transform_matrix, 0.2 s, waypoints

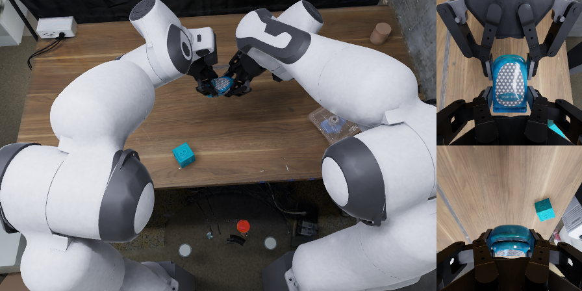R 527 -32 238, 0 58 -81, -100 0 0, 49. L 528 10 251, 0 -43 -90, -100 1 0, 47. Camera -40 21 1085, 40 -1 -91, -7 -100 -2
right matrix: -0.005 -1.000 0.001 0.527 -0.813 0.005 0.583 -0.032 -0.583 0.003 -0.813 0.238; gripper: 0.049
left matrix: -0.010 -1.000 -0.003 0.528 -0.901 0.010 -0.435 0.010 0.435 -0.002 -0.901 0.251; gripper: 0.047

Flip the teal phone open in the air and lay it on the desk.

right matrix: -0.001 -1.000 -0.003 0.525 -0.723 -0.002 0.691 -0.028 -0.691 0.003 -0.723 0.229; gripper: 0.008
left matrix: 0.001 -1.000 -0.005 0.527 -0.827 0.002 -0.563 0.016 0.563 0.005 -0.826 0.252; gripper: 0.007
